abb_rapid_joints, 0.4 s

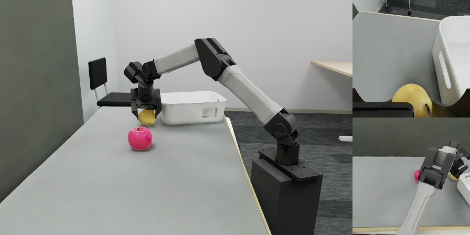R joints -52 144 122 -35 32 37, 500 306 35, 70 -13 -70, -16 -99 2, 66. Camera -662 550 393, 91 -29 -29, -31 -95 0
MoveAbsJ [-51.8,143.5,122.4,-35.0,32.5,37.0], vmax, fine, tool0;
g_MoveTo 65.8;

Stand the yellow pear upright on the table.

MoveAbsJ [-51.4,144.7,134.1,-45.3,32.7,37.4], vmax, fine, tool0;
g_MoveTo 57.1;
